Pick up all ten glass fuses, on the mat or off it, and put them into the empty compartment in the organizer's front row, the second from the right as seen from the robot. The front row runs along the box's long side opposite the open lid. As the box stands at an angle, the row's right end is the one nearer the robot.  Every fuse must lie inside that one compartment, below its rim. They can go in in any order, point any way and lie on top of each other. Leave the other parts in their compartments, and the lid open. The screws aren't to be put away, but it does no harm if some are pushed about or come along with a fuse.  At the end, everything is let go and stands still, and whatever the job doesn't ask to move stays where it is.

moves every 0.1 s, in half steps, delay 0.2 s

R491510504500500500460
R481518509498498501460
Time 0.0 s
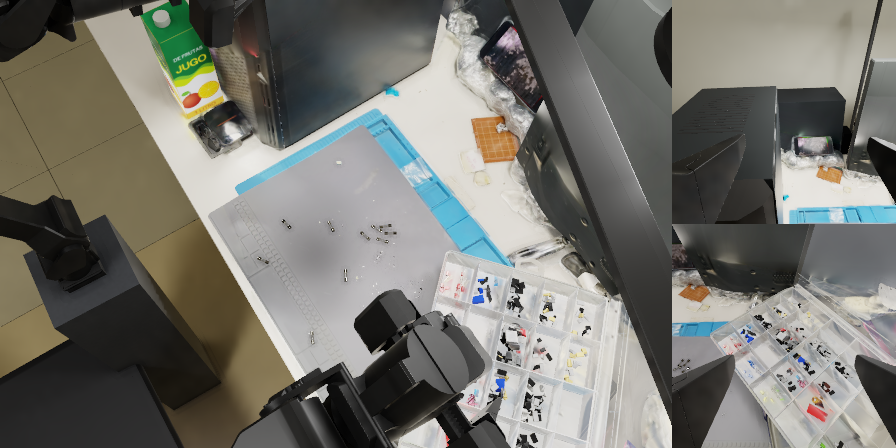C566 R534668287566564539552499415086 L478624388584519550551503414085

R455542520486488505460
R436558531477478506476
R418576537465462510500
R413582541456450515500
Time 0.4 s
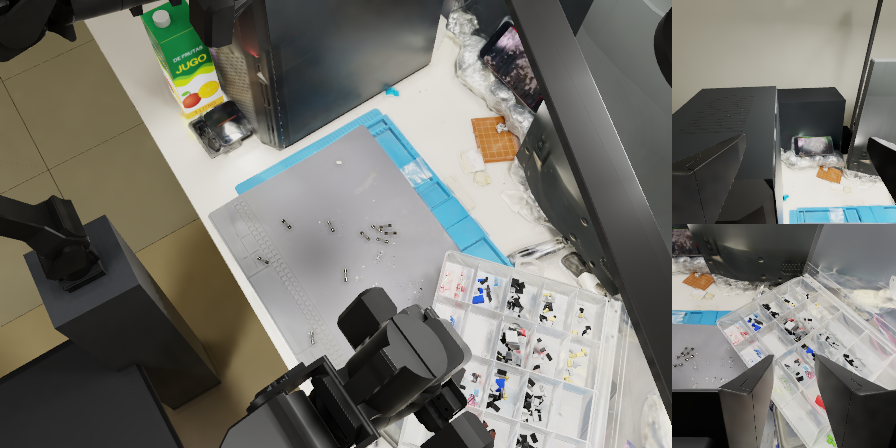C566 R524677292559571539561492422026 L478624388584519550551503414085

R407584543457442516500
R407588543460440517500
R407588543466438517500
R407586543470436520500
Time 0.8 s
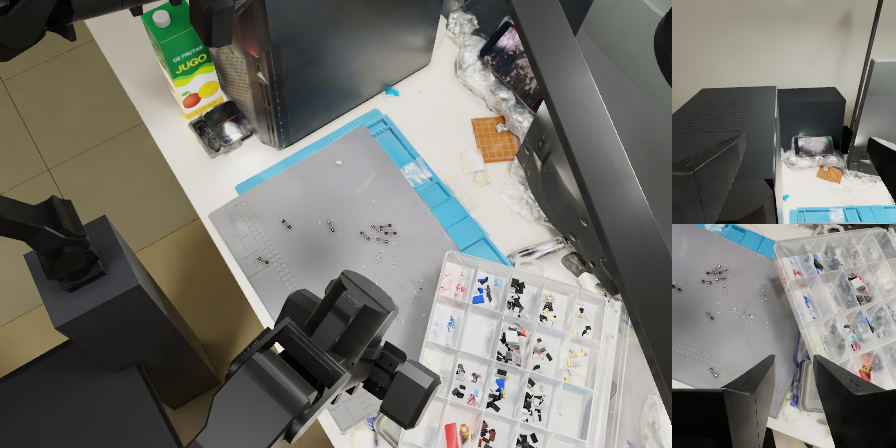C566 R508691299539585536585482450026 L478625388584519550551503414085

R418572537479450515500
R432560532488466511500
R454542521495484506500
R469528515498494501500
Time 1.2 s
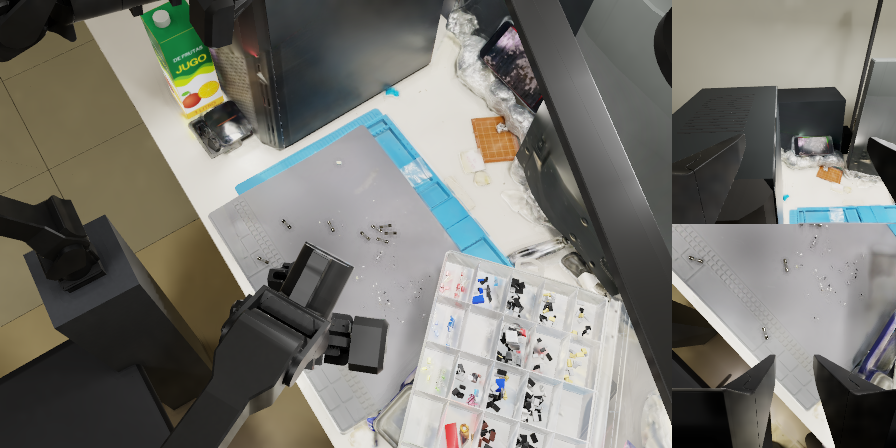C566 R492706307517593531598487486026 L478625388584519550551503414085

R486512508
R495504504
hold
hold
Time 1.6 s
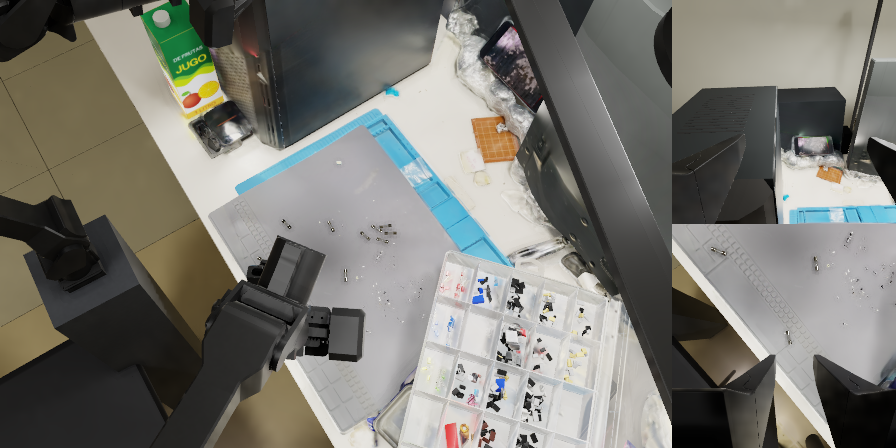C566 R488710309515594531599488488026 L478625388584519550551503414085

hold
R504518505492496503489
R507536510484492505489
R511566515464478511500
R513586518447466519500
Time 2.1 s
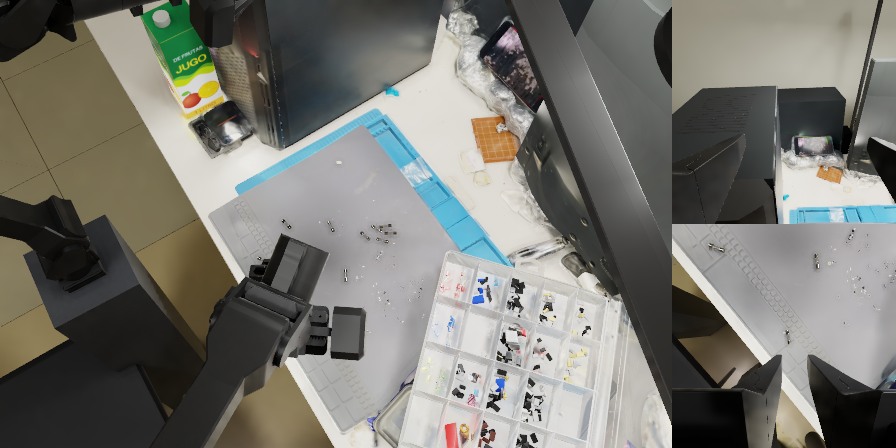C566 R489713310513596526599489491011 L479625388584519550551503414085

R509574513457474516500
R505552506477484509500
R501524502492496503500
R501508502
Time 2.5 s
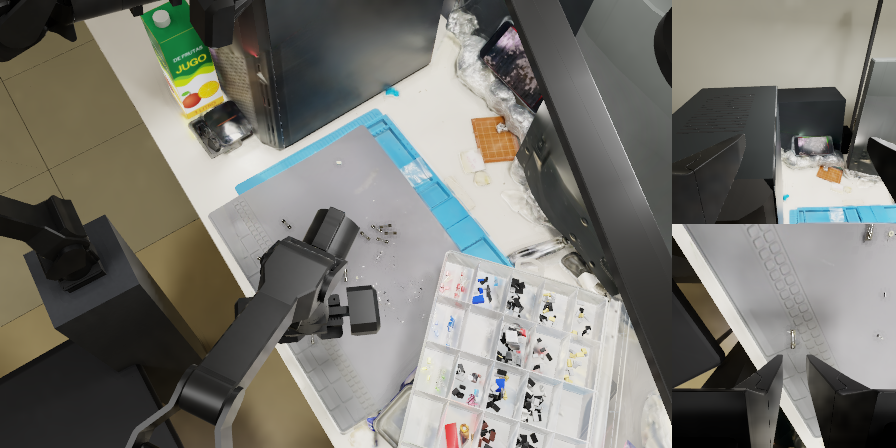C566 R490727312501600501600499509016 L479625388584519550551503414085

hold
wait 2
R500508500
R501516502
R500526500
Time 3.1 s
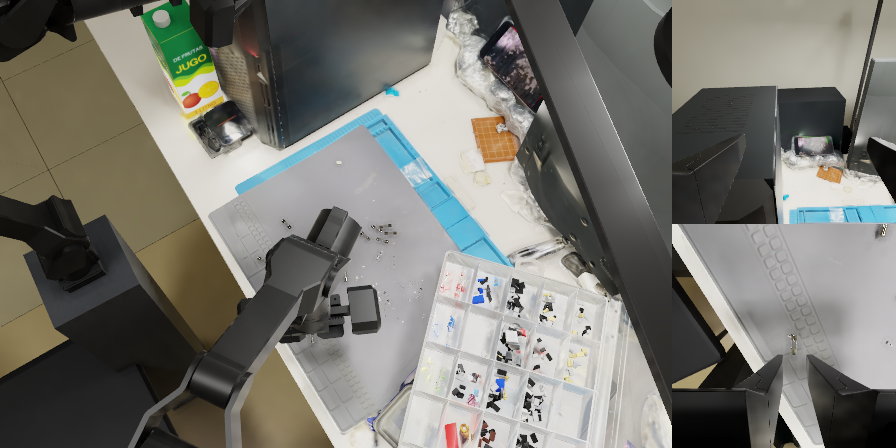C566 R491729312500600500599500511016 L479625388584519550551503414085

R500532500500498500500
R502530499
R500526500
R500518500
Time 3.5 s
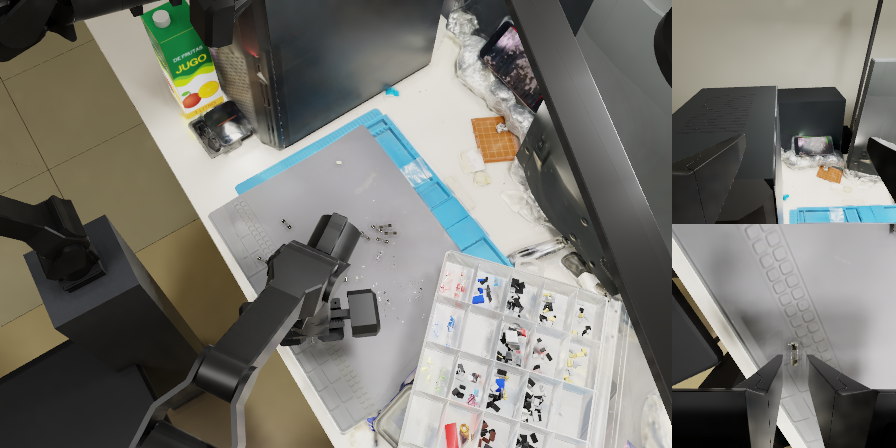C566 R491735312500600500599500511016 L479625388584519550551503414085

R500514500
R502506499500500500495
R499506498500500500495
R499506498500500500495
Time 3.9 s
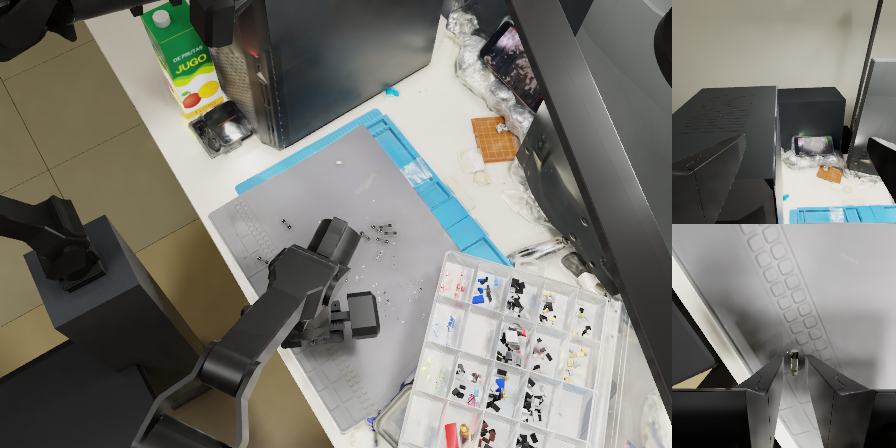C566 R491736312501600500599499511011 L479625388584519550551503414085

R496506498498500501495
R495506496498500501495
R495506496500500503495
R496488495500500503495
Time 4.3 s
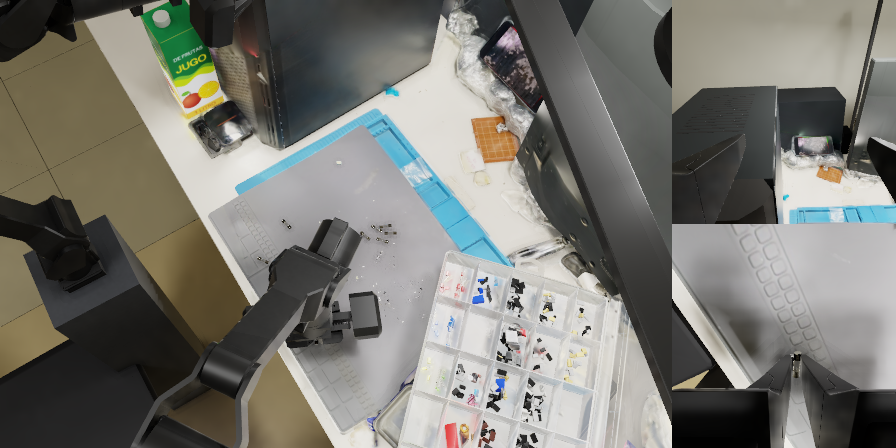C566 R492736313502600501599498511005 L479625388584519550551503414085

R496466495
R515442484498524501506
R535426470500548500500
R547432459501576502506
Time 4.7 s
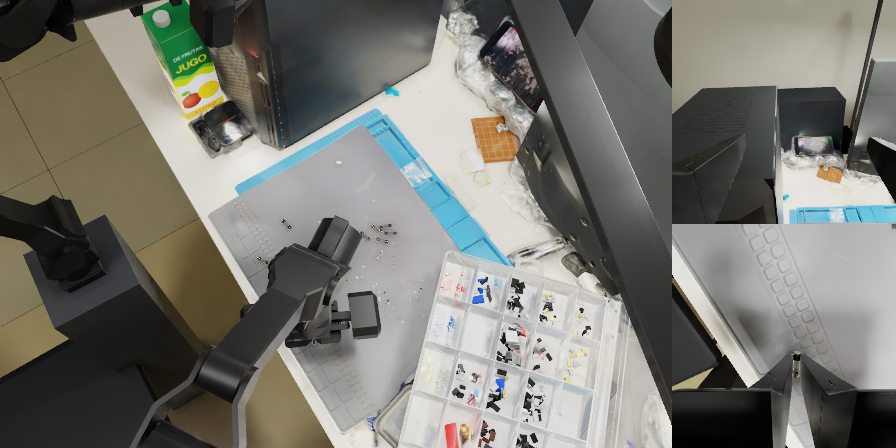C566 R492731311500600500600500508002 L479625388584519550551503414085

R547444459501588502500
R538460467500574503500
R527472476500554500500
R513486488500524500500
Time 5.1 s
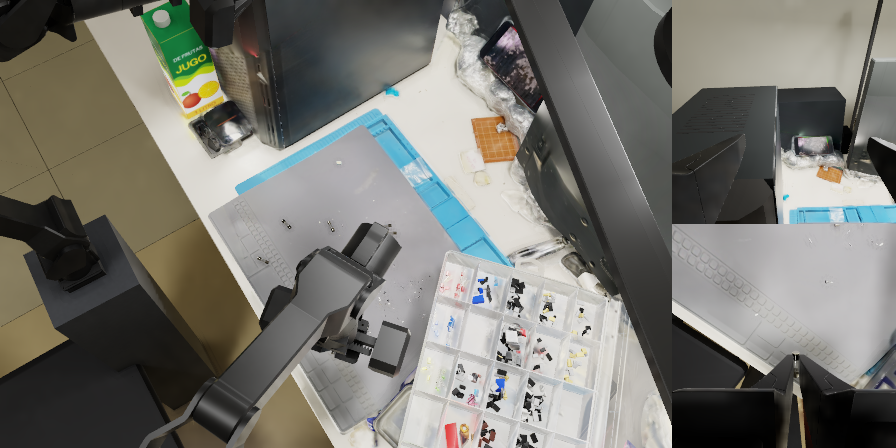C566 R501719303500600500587500451002 L479625388584519550551503414085

R505496496500508500500
hold
hold
hold
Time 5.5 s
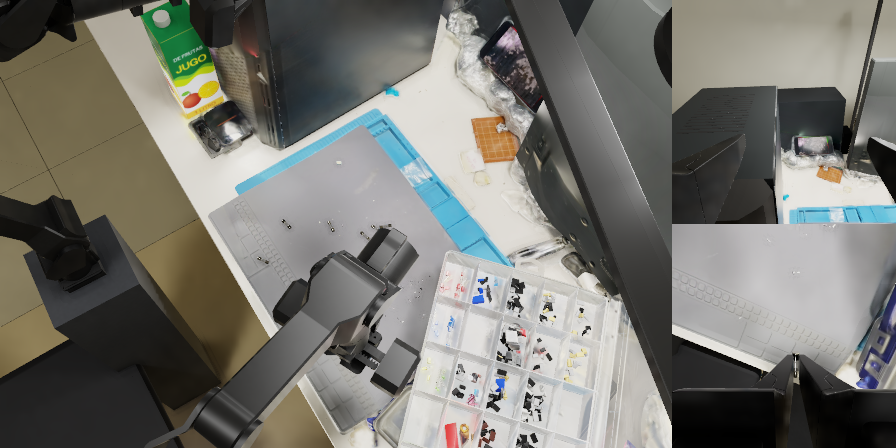C566 R502717302500600500584500445002 L479625388584519550551503414085

hold
R509492491500518500500
R520484483501536502500
R538468470501568502500
R548458460501588502500
R553452454500600500500
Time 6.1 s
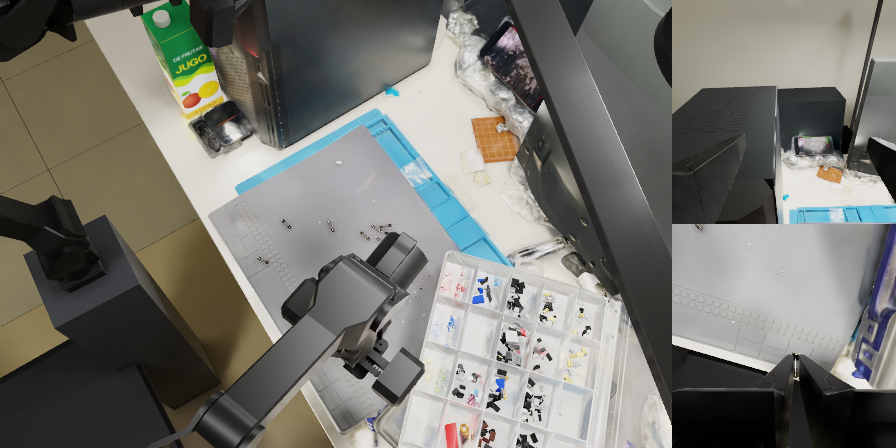C566 R506714299500600500569500428002 L479625388584519550551503414085

R553454454500600500500
R558456453502598499500
R558462450501594502500
R551470455501566502500
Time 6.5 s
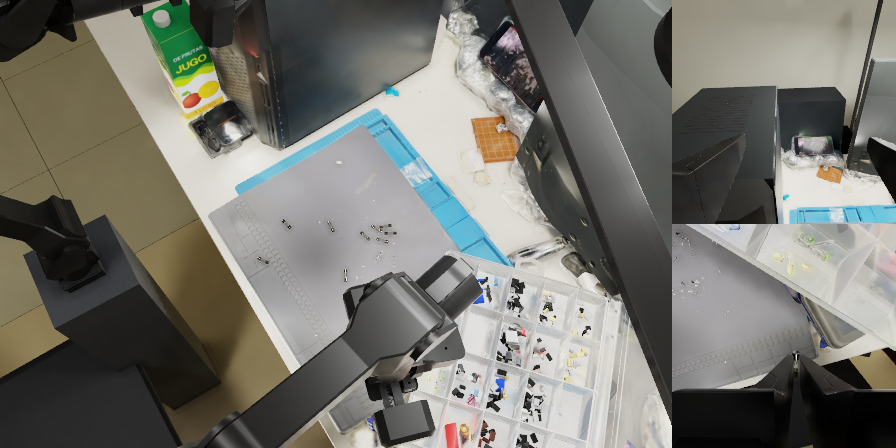C566 R519704289501600500498500400002 L479625388584519550551503414085

R545478463501542502500
R533488474500518500500
R523494481500508500500
R511498492
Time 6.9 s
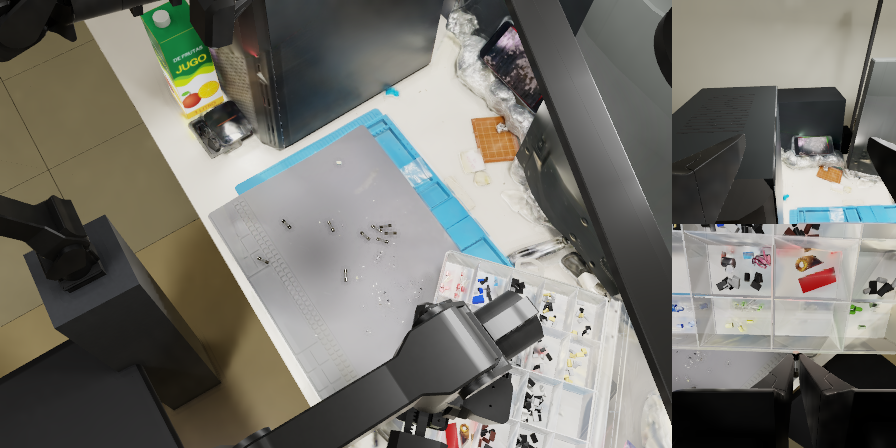C566 R527701282500600500471500404002 L479625388584519550551503414085

R505498496
R500498500
hold
hold
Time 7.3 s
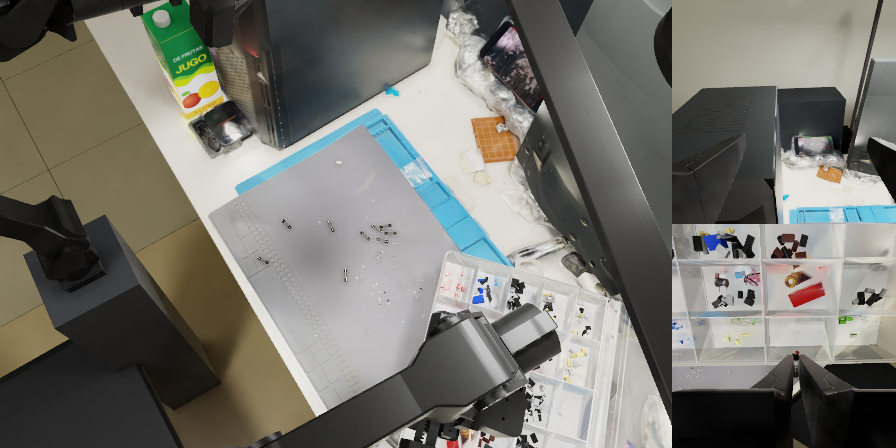C566 R528700281500600500470500404002 L479625388584519550551503414085

hold
R501512502
R501524502
R498546501
R500562503499498498500
R500560500
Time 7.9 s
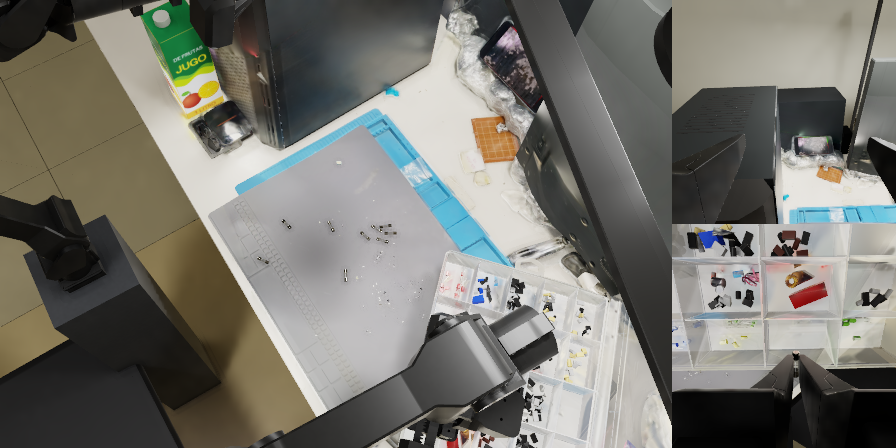C566 R528705281500600500471500404002 L479625388584519550551503414085

R501550502
R501534502
R500526500
R500512500
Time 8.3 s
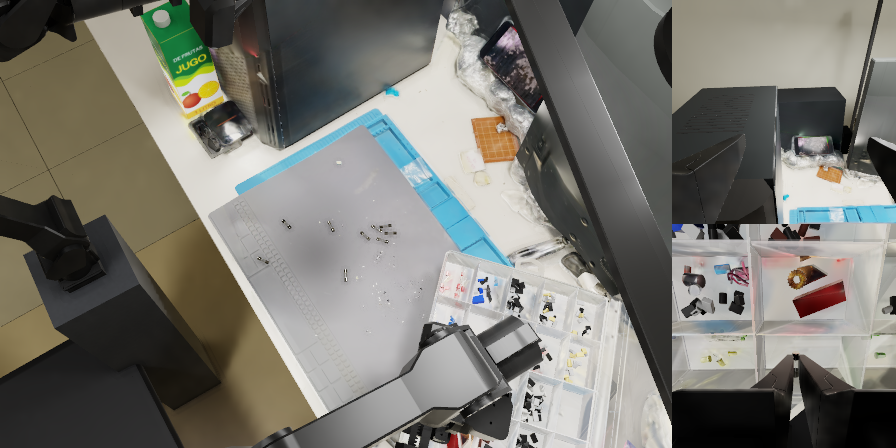C566 R528716281501600500471500404002 L479625388584519550551503414085

R500504500
hold
hold
hold
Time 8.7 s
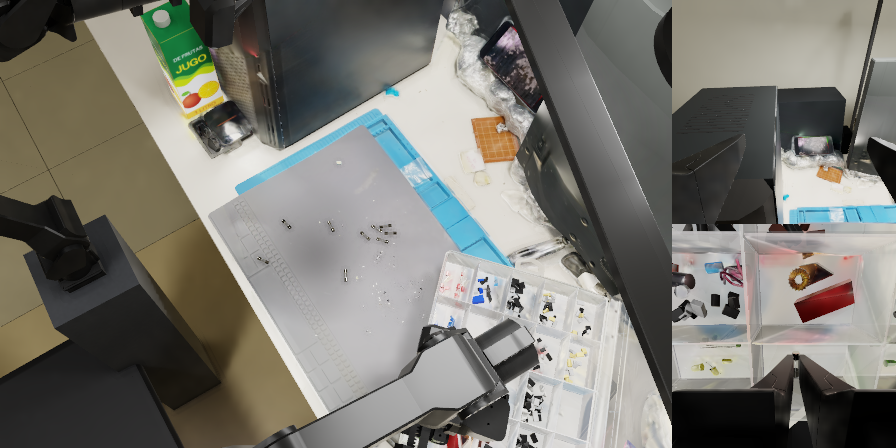C566 R528717281501600500471500404004 L479625388584519550551503414085

R500500500500502500514
R500500500500500500509
R500482500500500500505
R499466498500500500495
R498440504500498500508
R495420511500496500505
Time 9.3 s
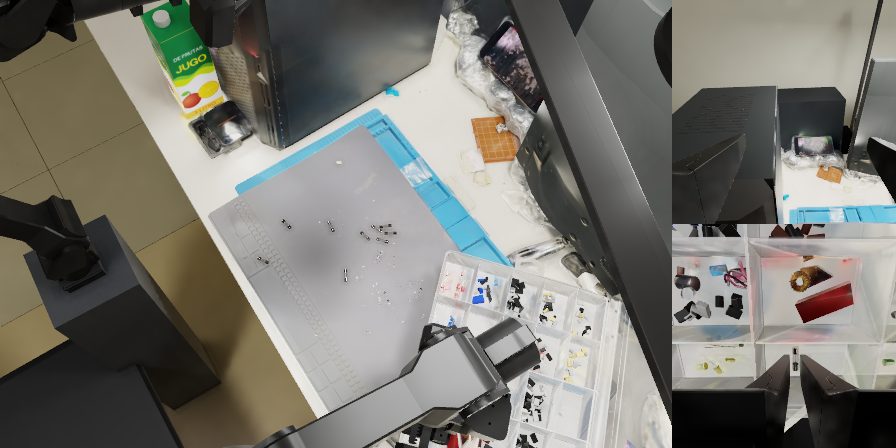C566 R528712281500600500471500404011 L479625388584519550551503414085

R482434540502476499500
R470460564500456500500
R462496584499426498500
R459516594499404498500
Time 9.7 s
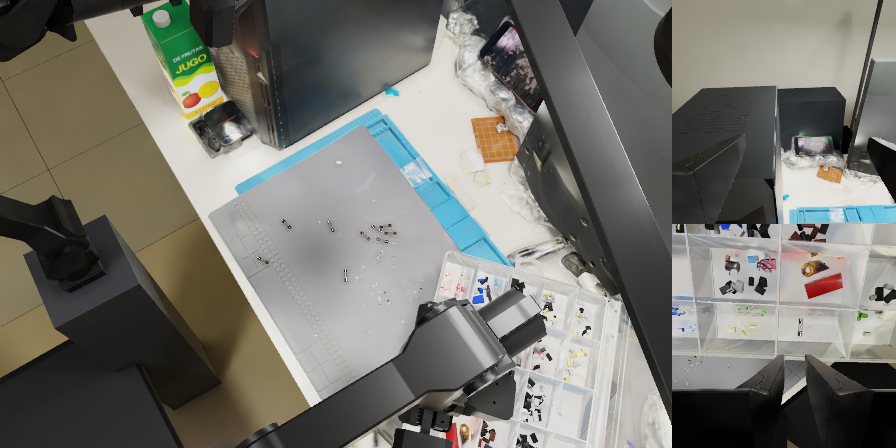C566 R525702288501600500486500401014 L479625388584519550551503414085

R458536595499394498500
R459542594499394498500
R461546593499396498500
R461546593499396498500
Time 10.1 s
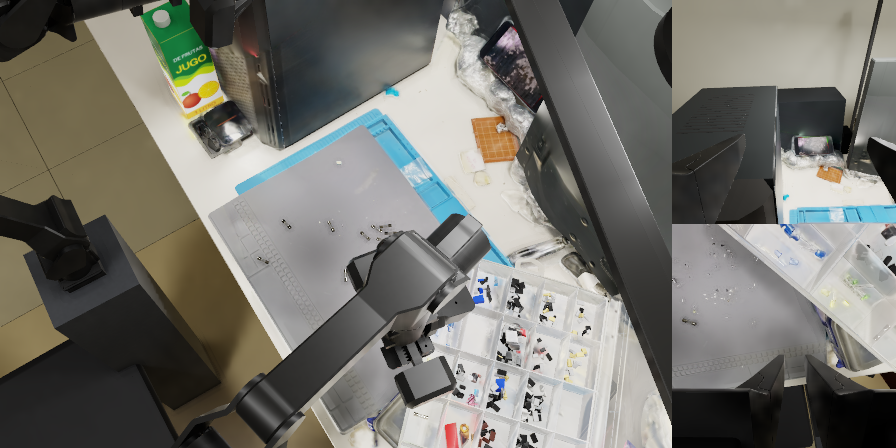C566 R516707307501600500553499415014 L479625388584519550551503414085

R460548591500394500500
R461550590499396498500
R463554586499414498500
R467558581502434499500
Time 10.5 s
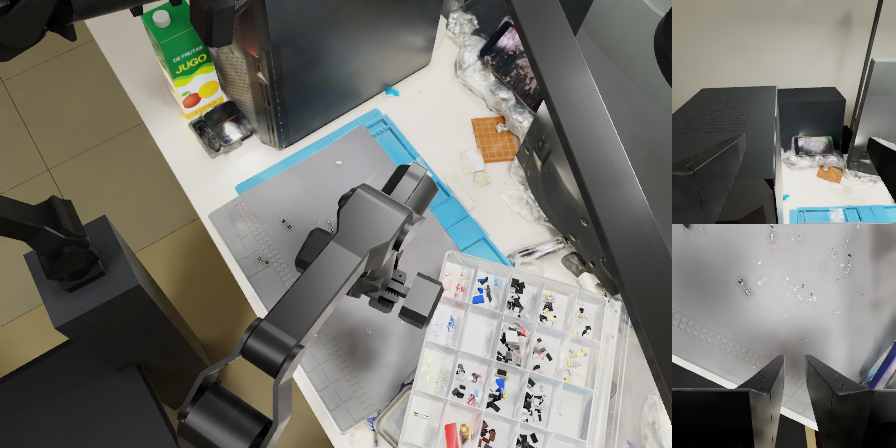C566 R508717325500600499596500473014 L479625388584519550551503414085

R479550552500466500500
R490540527500488500500
R498520511
R500508503
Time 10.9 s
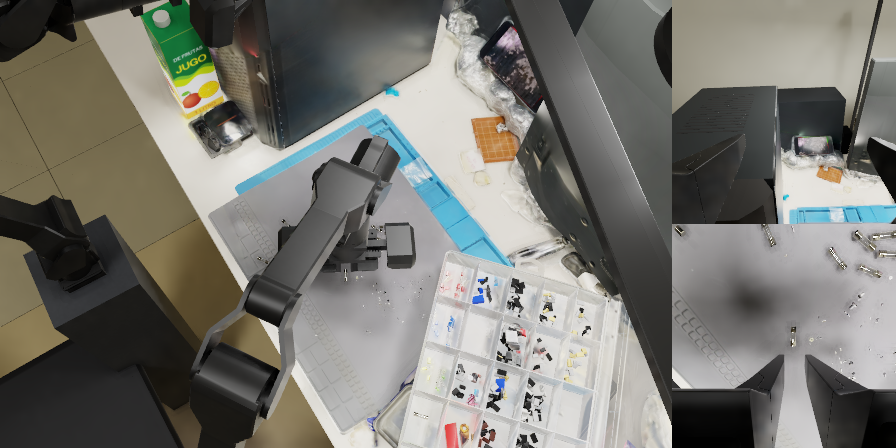C566 R503728336500600499600500502014 L479625388584519550551503414085

hold
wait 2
R501508502
R503516500
R501524502
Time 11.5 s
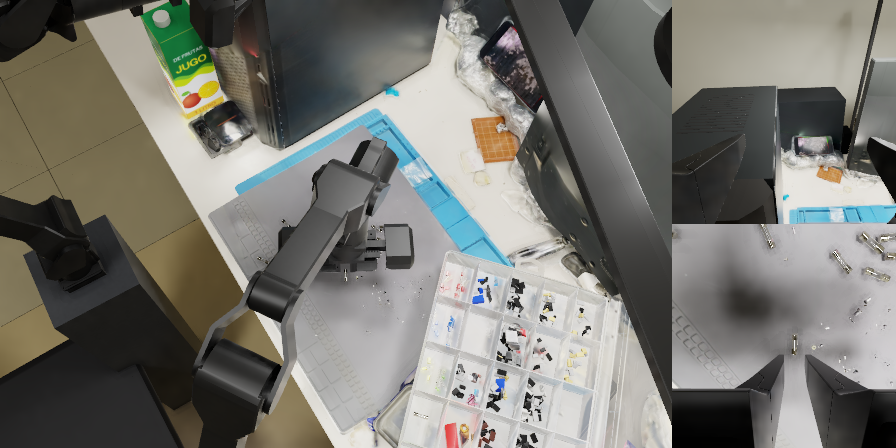C566 R503729337500600499600500502014 L479625388584519550551503414085

R501528502503500500500
R501528502
R503524500
R501516502
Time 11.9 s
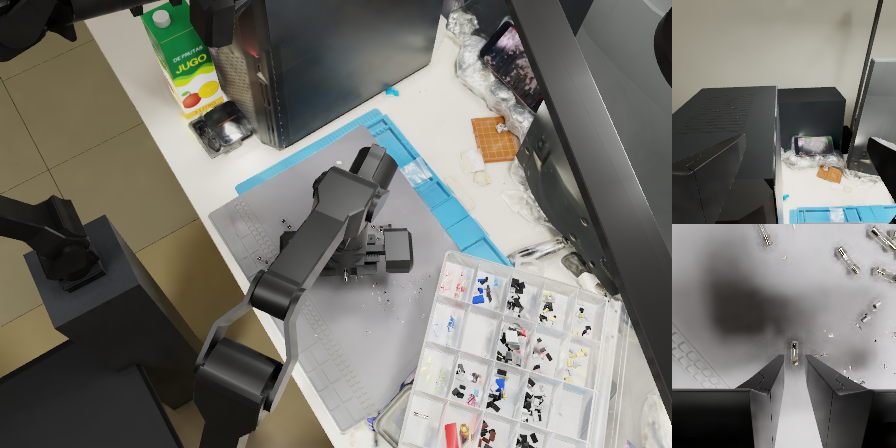C566 R504735337501600500600499502014 L479625388584519550551503414085

R500510500
R500506500500500500495
R500504497500500500495
R499502498500500500494
